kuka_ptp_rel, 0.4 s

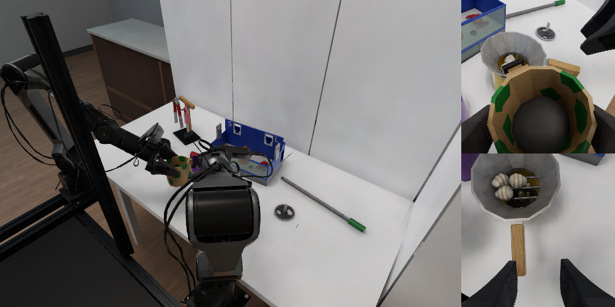R joints 45 65 -32 -15 33 27, 204 -151 153, 43 23 -88, 46 -89 -1, 38. L joints -63 73 -23 -24 -16 7, 175 17 170, 46 -72 -53, -74 -63 22, 78. Camera -252 -534 764, 61 48 -63, 62 -78 0

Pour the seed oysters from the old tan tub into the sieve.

R: PTP_REL {A1 1.87, A2 0.96, A3 0.19, A4 -2.19, A5 -0.76, A6 2.93}
R: GRIP(37.9)
L: PTP_REL {A1 2.64, A2 16.14, A3 7.08, A4 13.21, A5 -16.74, A6 -2.35}
L: GRIP(36.7)
